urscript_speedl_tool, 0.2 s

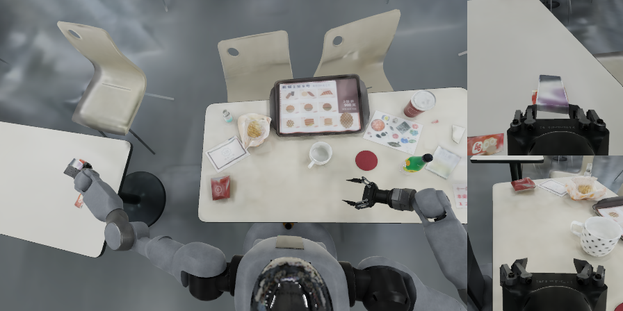R 234 1199 121, -75 62 23, 30 0 95, 79. L -999 1244 252, -67 67 31, 49 8 87, 52. Camera 1314, -17 96 23, 98 18 0

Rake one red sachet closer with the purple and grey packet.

speedl(in_tool([0.000, 0.000, 0.000, 0.00, 0.00, 0.00]), a=5) # right
rq_move(54) # right
speedl(in_tool([-0.010, 0.002, 0.019, 0.02, -0.09, 0.03]), a=5) # left
rq_move(165) # left
